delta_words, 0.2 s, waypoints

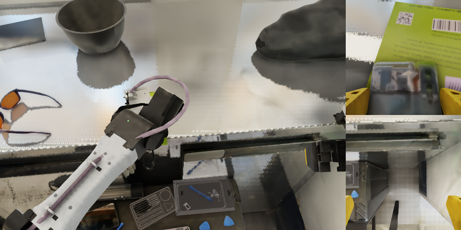R 361 542 286, -3 87 50, 100 0 6, 94. L -87 610 415, -23 72 66, 95 3 30, 67. Camera 865, 0 81 59, 100 0 0

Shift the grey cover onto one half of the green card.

R right 0 L right 10 down 2 near 16 tipnear 1 cw 1 tipright 1 close 2
